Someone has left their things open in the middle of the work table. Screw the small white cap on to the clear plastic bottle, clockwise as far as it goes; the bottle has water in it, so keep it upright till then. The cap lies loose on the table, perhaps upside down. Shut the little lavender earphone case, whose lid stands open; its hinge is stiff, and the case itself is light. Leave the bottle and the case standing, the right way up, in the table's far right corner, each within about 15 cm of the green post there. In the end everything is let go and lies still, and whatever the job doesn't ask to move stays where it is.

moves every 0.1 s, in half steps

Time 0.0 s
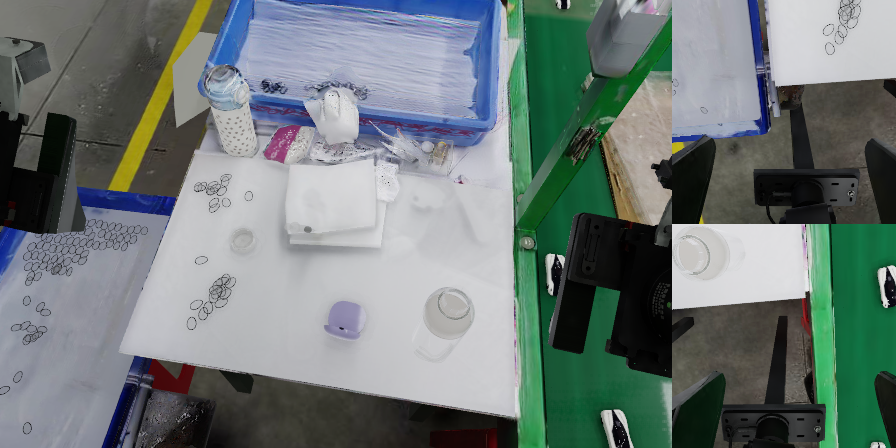C560 R558604284511587548597501477087 L425605314512588545598498478087

R476518503504500500493
R453536507508502498493
R438544509514504496495
R436532514524506493500
R444526519529512490500
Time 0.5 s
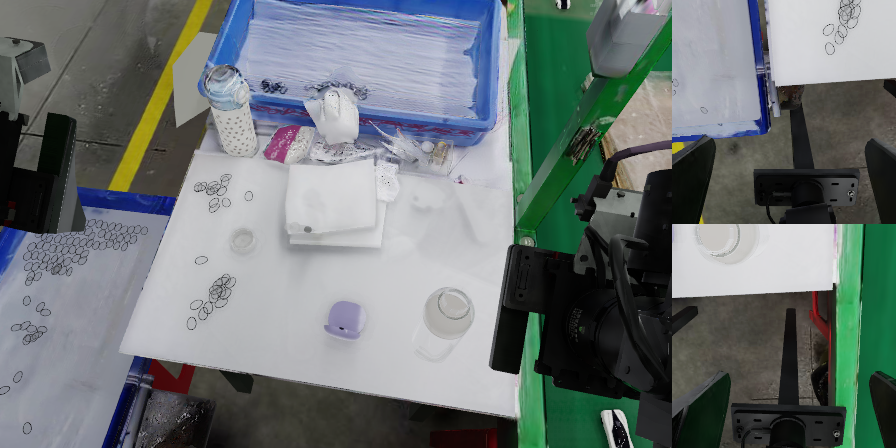C560 R547615283508588547598501481081 L425605314512588545598498478087

R449526523530514492500
R449530528528514493500
R451532527529516494500
R451530527529516494500
R451530527531516493500
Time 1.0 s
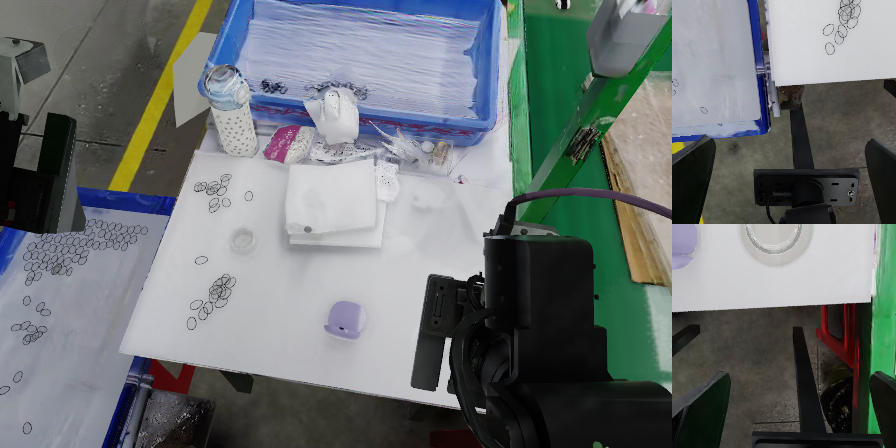C560 R533627283511584553598499481081 L425605314512588545598498478087

R450530529532518495500
R452530528532518495500
R451530531533518497500
R450530534534518499500
R453530535534518499500
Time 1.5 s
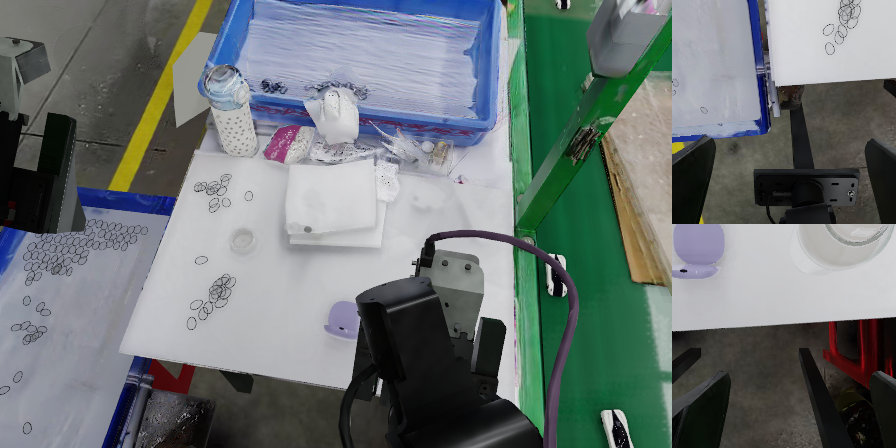C560 R522638284515579559598496480081 L425605314512588545598498478087

R452530537535518500500
R450534541533518501500
R451538543531518501500
R449542548530516499500
R450542550531516501500
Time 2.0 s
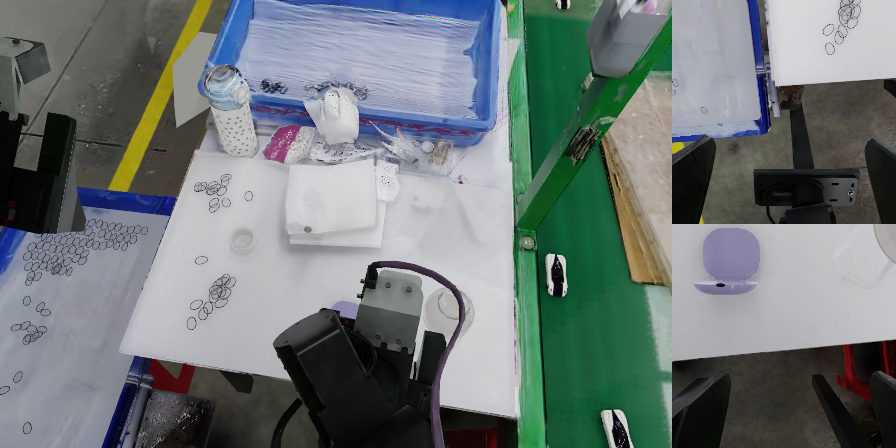C560 R512649287519572567597495477081 L425605314512588545598498478087

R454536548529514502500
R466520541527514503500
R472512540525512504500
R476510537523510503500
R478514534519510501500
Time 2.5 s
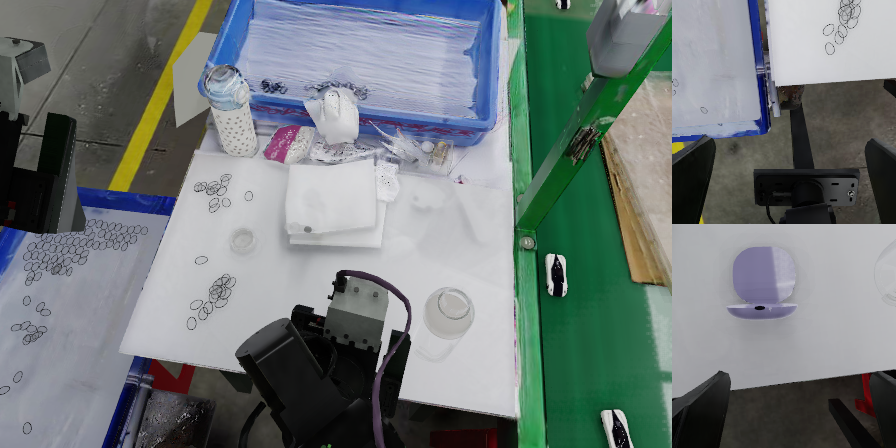C560 R504658293522565572596497473081 L425605314512588545598498478087

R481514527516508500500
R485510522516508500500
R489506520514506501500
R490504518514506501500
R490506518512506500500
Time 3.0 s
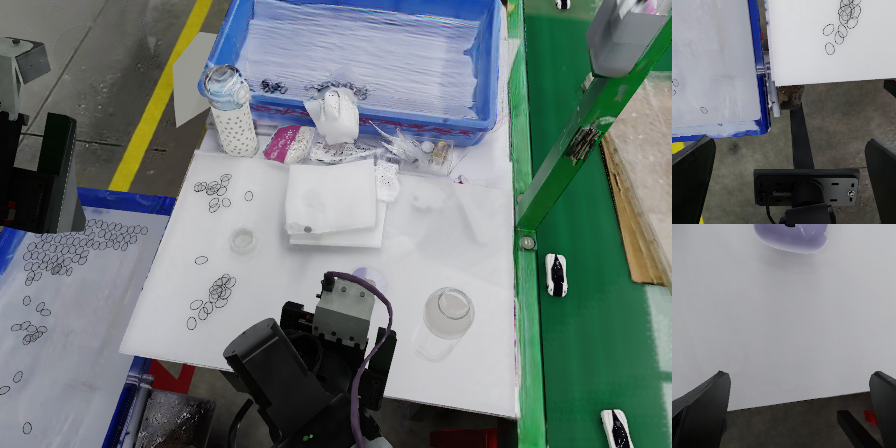C560 R501661296523563574596498472081 L425605314512588545598498478087

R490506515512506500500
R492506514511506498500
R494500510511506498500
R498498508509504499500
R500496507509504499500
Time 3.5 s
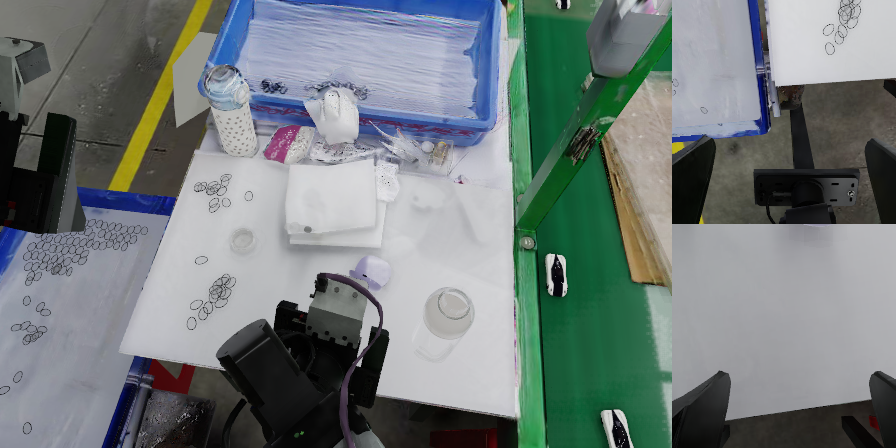C560 R499662298523561576596499471081 L425605314512588545598498478087

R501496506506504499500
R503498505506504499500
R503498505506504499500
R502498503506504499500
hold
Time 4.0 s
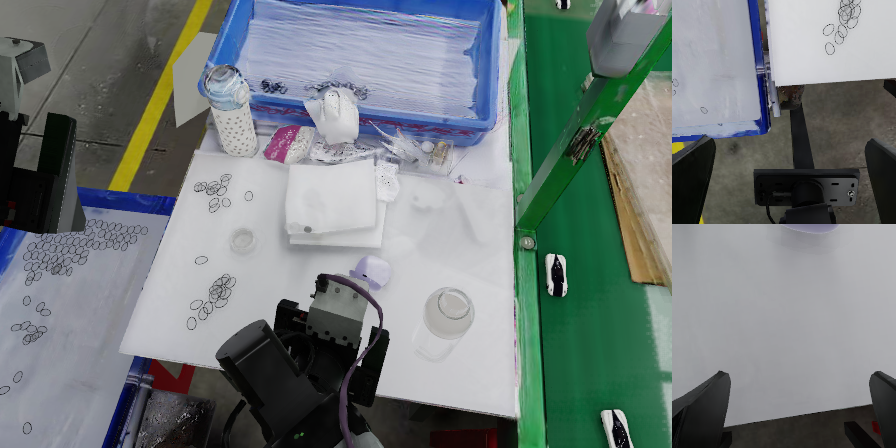C560 R499662298524559577595499470081 L425605314512588545598498478087

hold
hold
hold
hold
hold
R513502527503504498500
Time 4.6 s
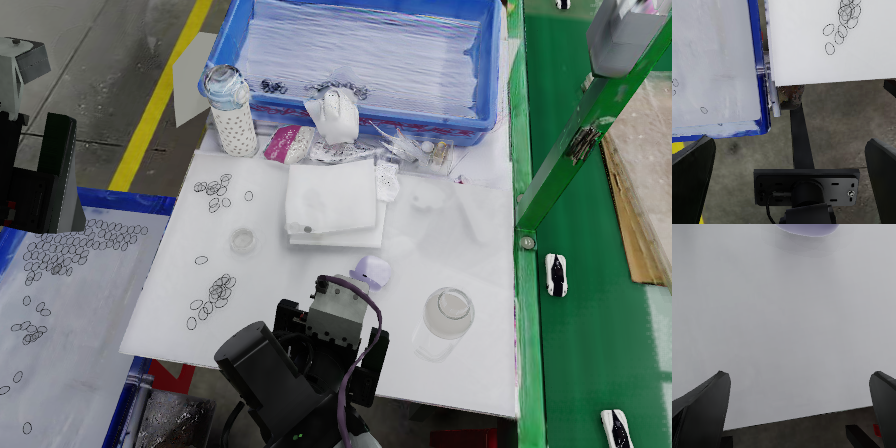C560 R499662298525558577595500469081 L425605314512588545598498478087

R523502551507510496500
R531502568509512495500
R526492561510510497500
R518478562513506499500
R510470561514504501500
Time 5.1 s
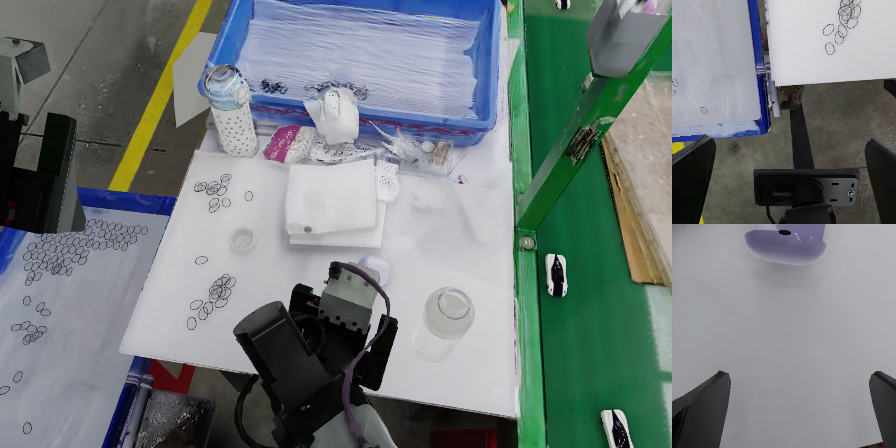C560 R504666305532556576593498463081 L425605314512588545598498478087

R513472562513506499500
R512474556511504498500
R509476548510504497500
R509476543508502498500
R510476541508502498500
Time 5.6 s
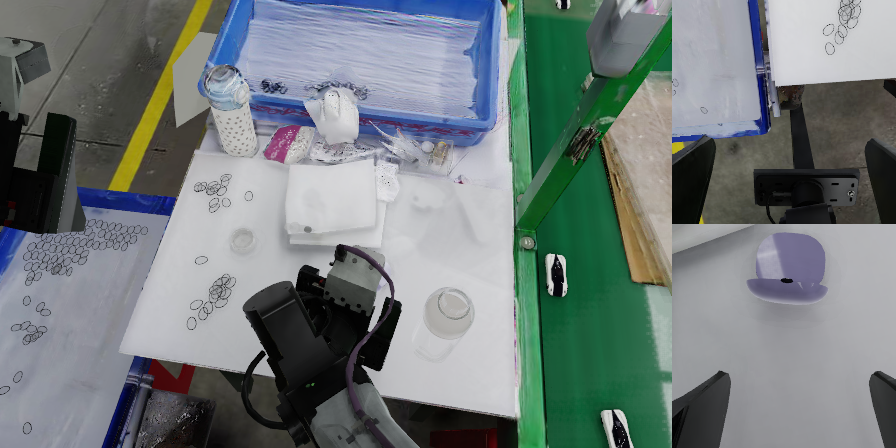C560 R506666312534553577592498460081 L425605314512588545598498478087

R511478538509504499500
R509478539509504499500
R508478537506502499500
R507476531506502499500
R505476527
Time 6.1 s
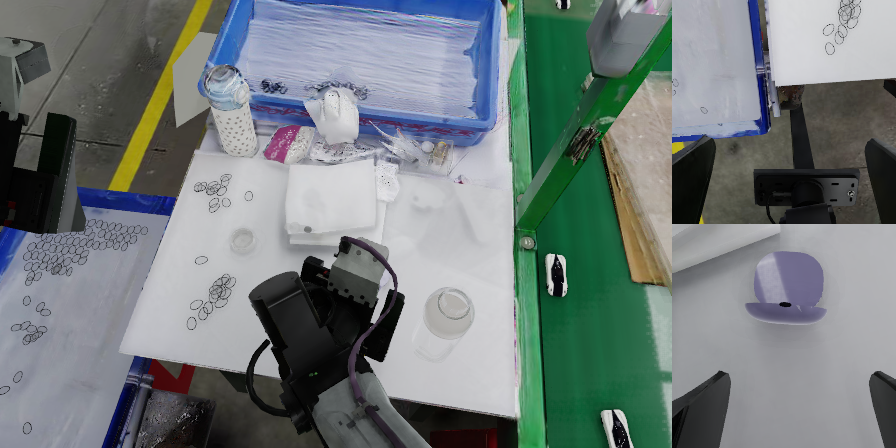C560 R507665314536552578591499458081 L425605314512588545598498478087

R503478521
R503480521
R503480521
R503480521
R503482517
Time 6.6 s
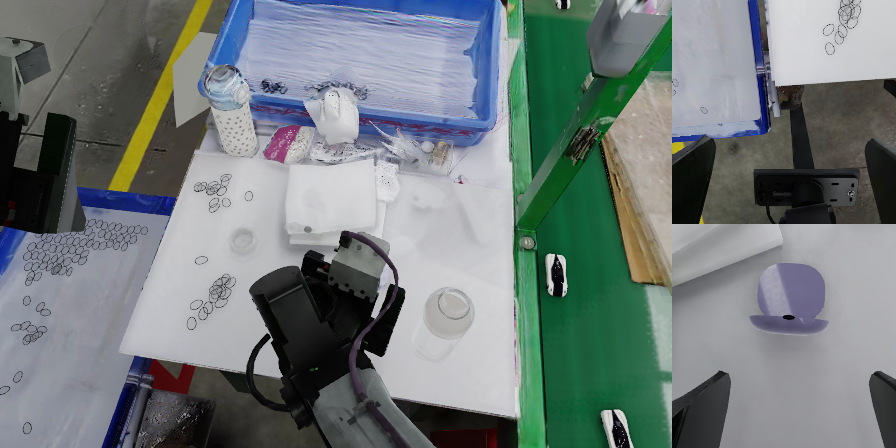C560 R507664316536551578591499458081 L425605314512588545598498478087

R501490509
R502498503
R501500502
hold
hold
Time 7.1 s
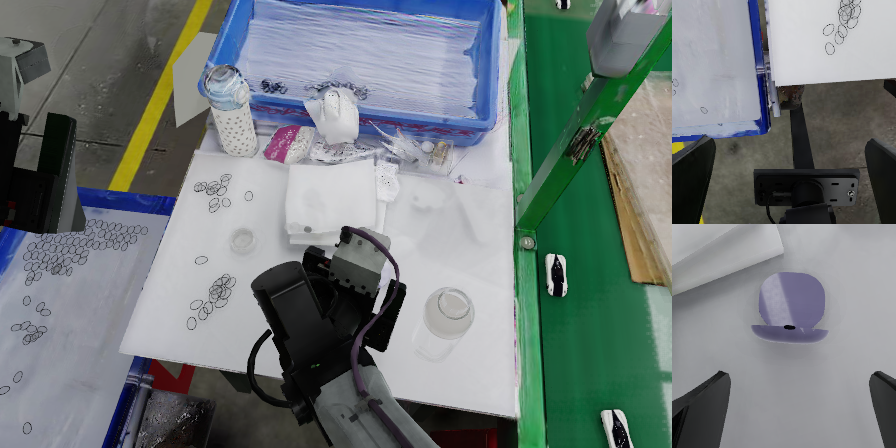C560 R508663317537550579591499458081 L425605314512588545598498478087

hold
R502518511501504502500
R504536523501508502500
R502532520500508500500
R506530522501508502500
R504518523505508504500
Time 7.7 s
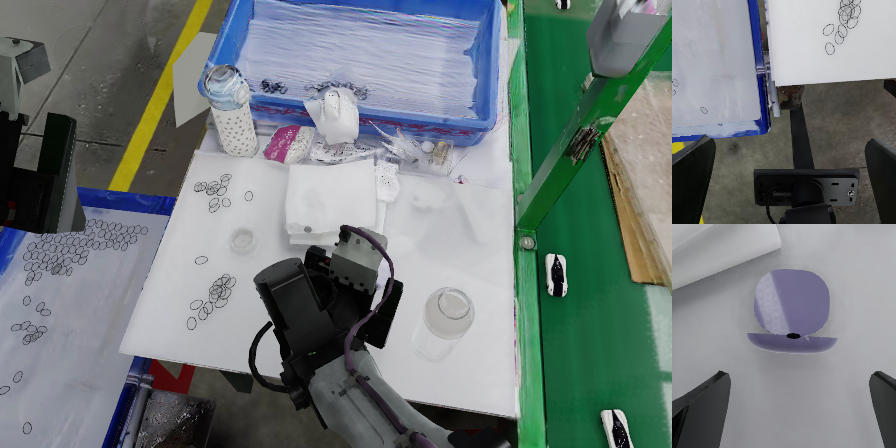C560 R508669320539551576590496457081 L425605314512588545598498478087

R505520527506510506500
R504516519505508504500
R505512516505506504500
R506506515505506504500
R507508517505506504500
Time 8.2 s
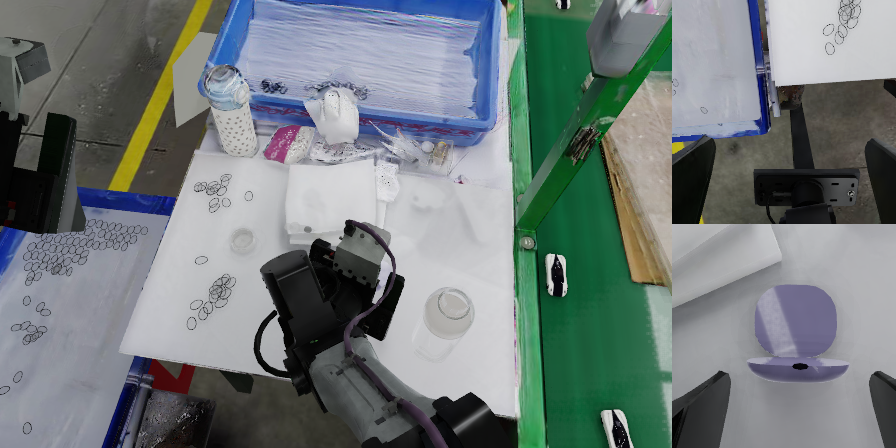C560 R510672324542550576588497453081 L425605314512588545598498478087

R506510515502504503500
R505512513
R504510514
R503510512
R500508507
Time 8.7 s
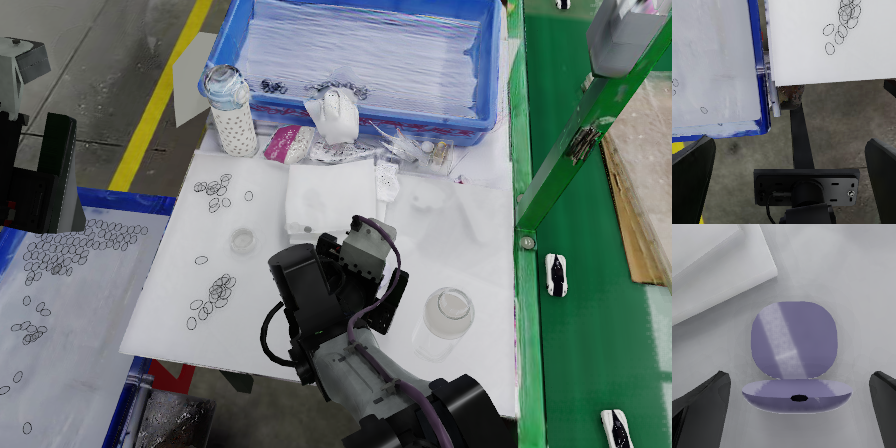C560 R512674327543550575587498451081 L425605314512588545598498478087

R497506502
R494504501
R495504499
R495506499
R495506499
R495506499
R495506499
R495504499
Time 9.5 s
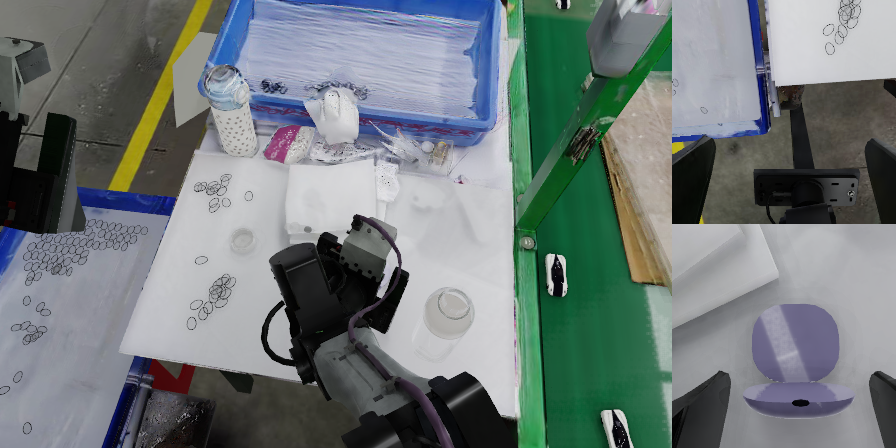C560 R511674327543550575587499451081 L425605314512588545598498478087

R496504498
hold
hold
hold
hold
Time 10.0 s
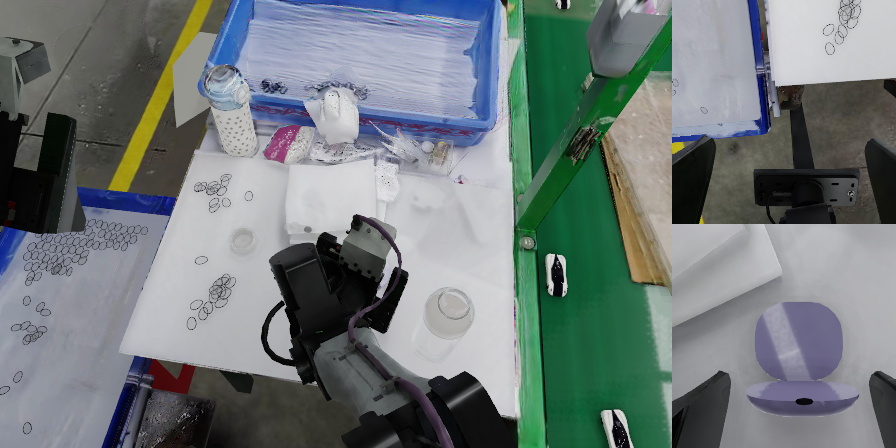C560 R511674327542550576588499452081 L425605314512588545598498478087

R501502497500500500460
R502502499500500500460
R499502498500500500460
R501502497500500500460
R501502497500500500460
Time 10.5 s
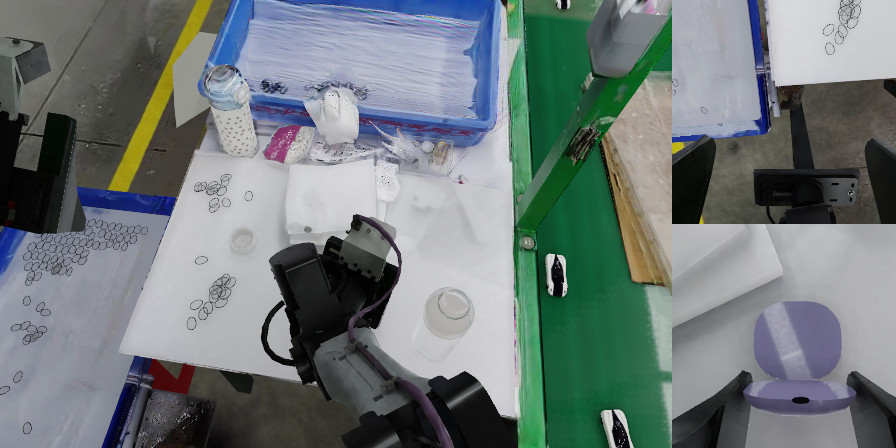C560 R511674327542550576588499452055 L425605314512588545598498478087

R502502499500500500460
R503502501486500508490
R505502504471500514490
R506504506459500522490
R507508500450502525490
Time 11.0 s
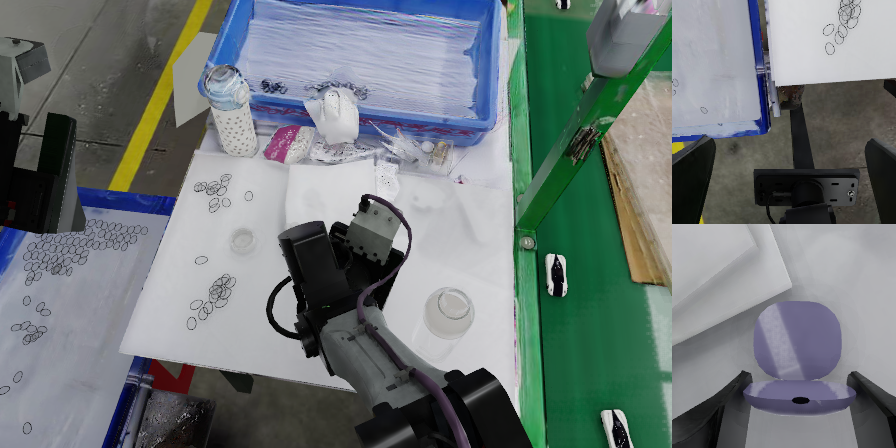C560 R511673331538559571588502452055 L425605314512588545598498478087

R506520487443502526490
R505528474439500526490
R504530467436500526490
R505526465436500526490
R503530461435500527490
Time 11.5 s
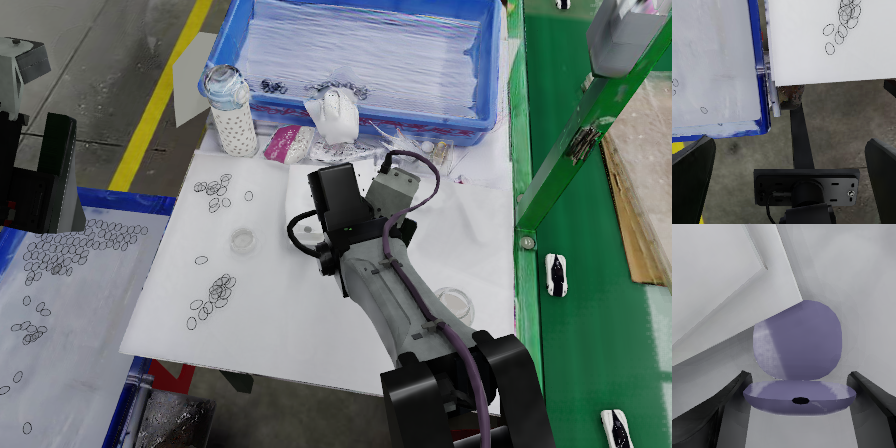C560 R512673336526580553588503452055 L425605314512588545598498478087

R503532454431500529490
R502534448429500530490
R503534445428500528490
R501532439440500521490
R502526436454498513490
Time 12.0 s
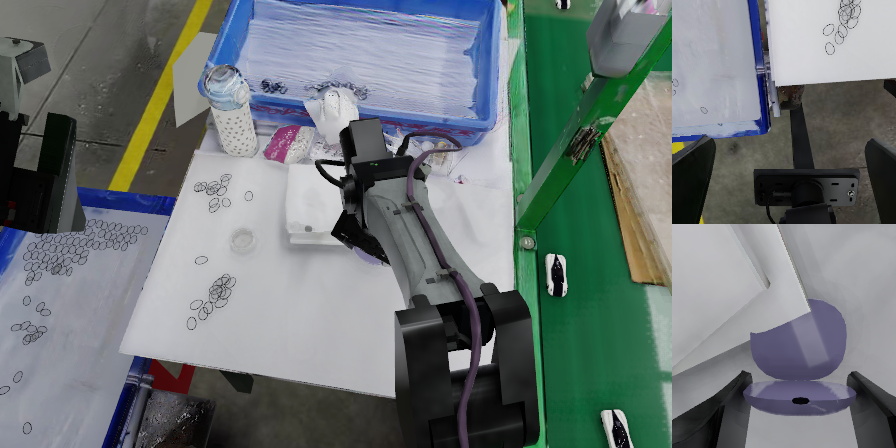C560 R512675338512594531587505451055 L425605314512588545598498478087

R502520436466498506490
R502512443472498503490
R504510451475498501490
R504510456478500501490
R506508462481500499490
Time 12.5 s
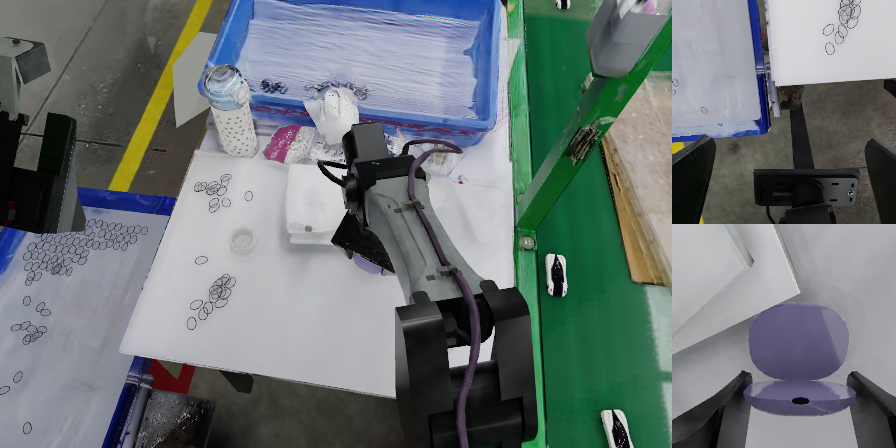C560 R512677335511596524587503451055 L425605314512588545598498478087

R506506466484500500490
R505504474487500498490
R506502483492500498490
R504502491
R502500496
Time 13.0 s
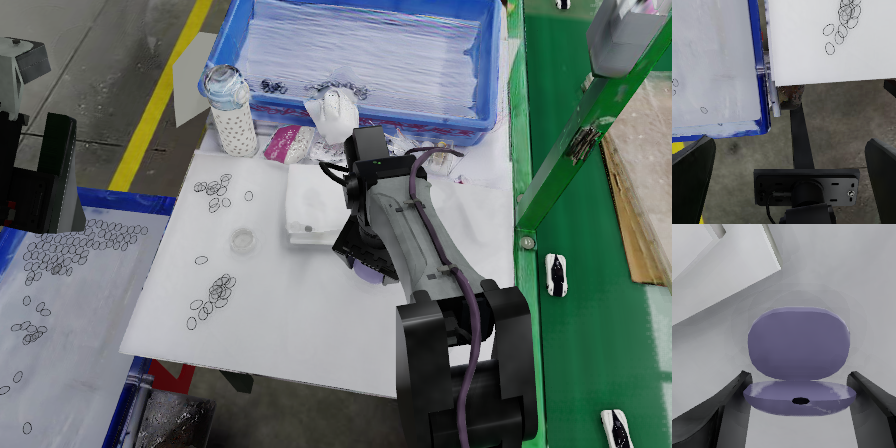C560 R512677331510598519587500451055 L425605314512588545598498478087

R502500499
hold
hold
hold
R501500502502500499516
R501500502502500499516
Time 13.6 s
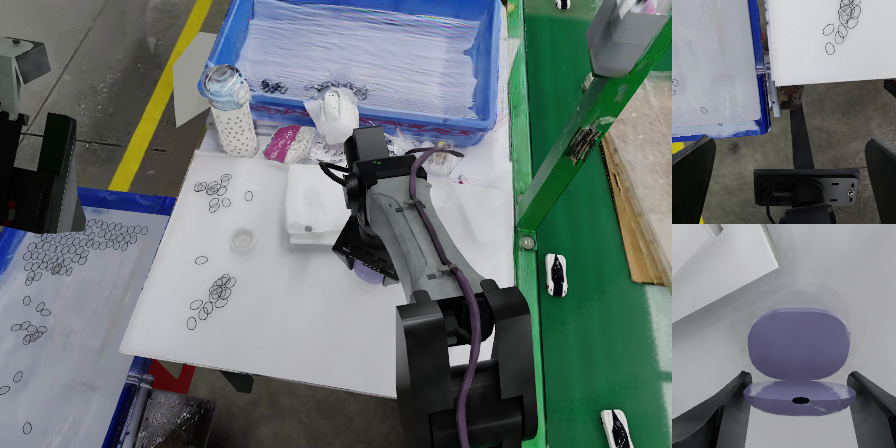C560 R512677330510598518587500451062 L425605314512588545598498478087

R501500502502500499515
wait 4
R499480503
R499458503
R500438504
R498418508
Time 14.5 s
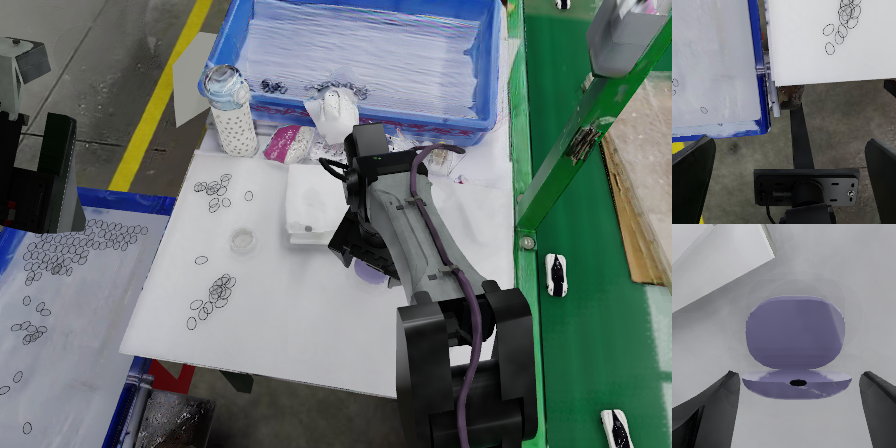C560 R512674330510598517587499451069 L425605314512588545598498478087

R498432508
R500452500
R500470496500500500460
R499472498502500499460
R499472503504500500464
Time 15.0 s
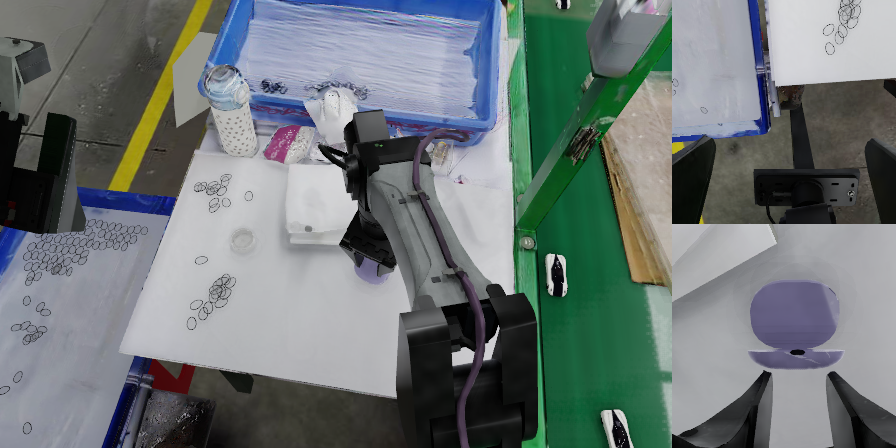C560 R513670330510598516587499451028 L425605314512588545598498478087

R500472507505500501488
R498474508505500501493
R500478507
R499484503
R500490500
